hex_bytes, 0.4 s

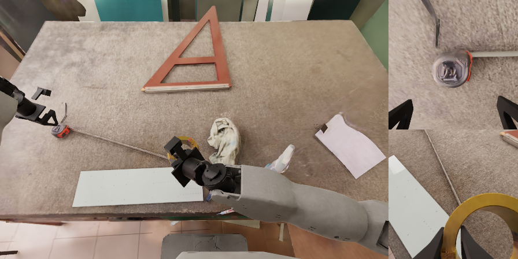R -65 588 223, -60 62 50, 64 0 77, 18. L -621 681 427, 3 100 7, 95 -1 -30, 89. Base. Head 0 61. Camera 796, 0 87 49, 100 0 0

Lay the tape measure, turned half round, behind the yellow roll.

800800800800800800FFF80080080080080080001D8B27F2800800800
